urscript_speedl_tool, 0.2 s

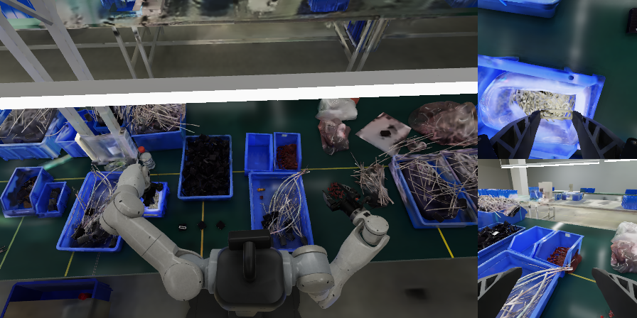R 415 1046 534, -41 28 87, 90 -1 43, 82. L -455 1217 570, 0 100 0, 16 0 -99, 36. Camera 1321, -1 83 56, 100 1 0

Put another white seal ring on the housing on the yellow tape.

speedl(in_tool([0.000, 0.000, 0.000, 0.00, 0.00, 0.00]), a=5) # right
rq_move(0) # right
speedl(in_tool([0.006, 0.002, -0.005, 0.00, 0.00, 0.00]), a=5) # left
rq_move(181) # left
